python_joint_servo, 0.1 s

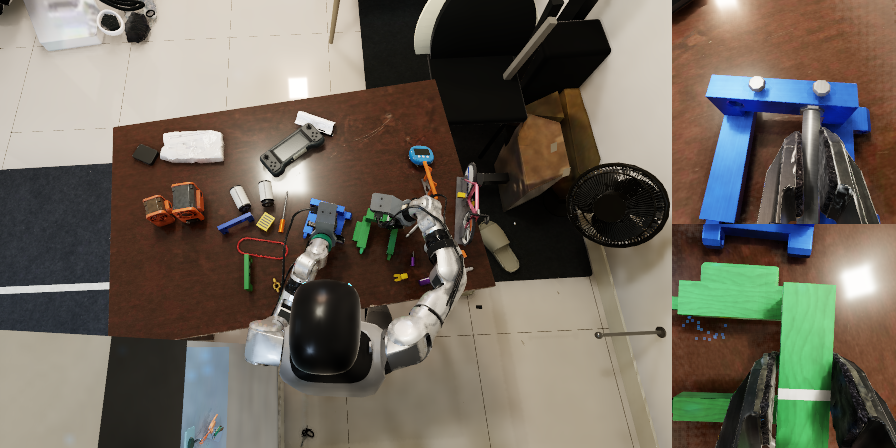R joints -70 -48 61 40 29 10 64, 352 -133 59, 12 54 -83, 97 -23 0, 30. L joints -30 -1 -14 -9 -12 61 17, 356 18 40, 79 -20 -58, -27 -96 -3, 12. Camera 1 -12 1078, 31 2 -95, 1 -100 -1
right.servo_j([-1.222, -0.831, 1.069, 0.699, 0.502, 0.168, 1.110])
right.gripper.move(0.030)
left.servo_j([-0.521, -0.019, -0.249, -0.155, -0.209, 1.059, 0.304])
left.gripper.move(0.012)

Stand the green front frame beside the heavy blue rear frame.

right.servo_j([-1.229, -0.830, 1.061, 0.709, 0.499, 0.168, 1.114])
right.gripper.move(0.000)
left.servo_j([-0.513, -0.018, -0.277, -0.164, -0.268, 1.054, 0.338])
left.gripper.move(0.000)
